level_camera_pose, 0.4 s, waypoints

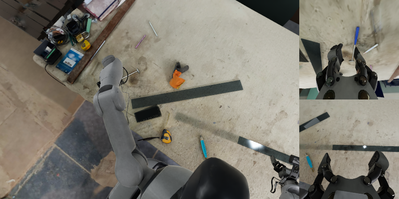R 675 1172 7, 27 61 75, 94 1 -35, 121. L -201 1340 488, -2 100 2, -54 -3 84, 32. Camera 1413, 0 96 27, 100 0 0
R669793252527561575594501465121 L450835372498600502446497584032

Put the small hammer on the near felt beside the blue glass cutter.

L446836375498600502449497586032
